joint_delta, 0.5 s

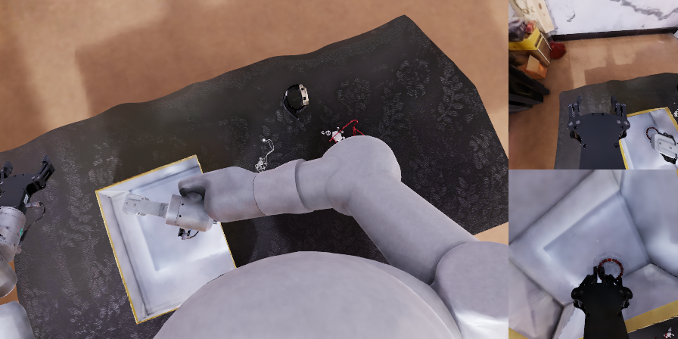R joints 45 -8 -108 -55 83 46 -25, 278 120 41, 9 14 -99, 86 -51 0, 8. L joints 17 33 -12 -104 -26 39 -16, 456 365 265, 78 -15 -60, -17 -99 2, 69. Camera 142 -6 1194, 17 -6 -98, -32 -95 0

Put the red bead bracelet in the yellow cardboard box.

R479497521519457507516517
